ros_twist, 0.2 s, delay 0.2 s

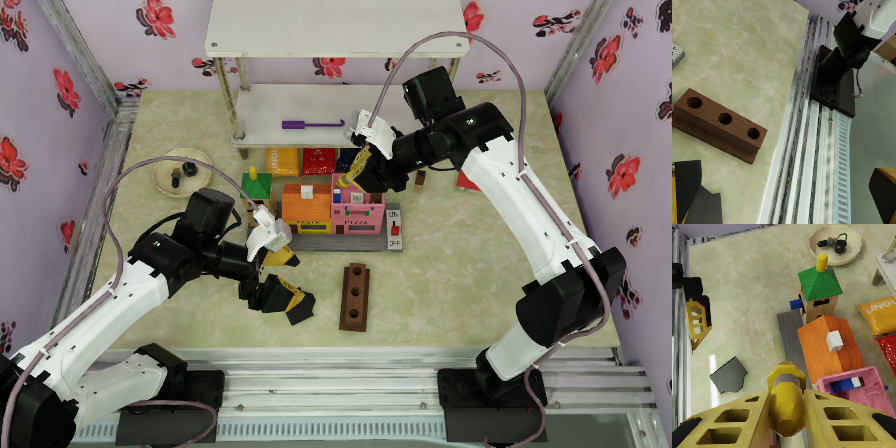R 297 -45 302, 11 75 -66, 98 -20 -6, 15. L 150 63 207, -6 -87 -48, -87 -18 45, 89. Camera -166 -4 952, 49 -1 -87, -1 -100 0

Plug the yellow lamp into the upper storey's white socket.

right_twist: {linear: {x: 0.098, y: -0.006, z: -0.092}, angular: {x: -0.54, y: -0.16, z: 0.18}}
right_gripper: {position: 0.000}
left_twist: {linear: {x: -0.011, y: 0.008, z: -0.055}, angular: {x: 0.43, y: -0.03, z: 0.01}}
left_gripper: {position: 0.089}
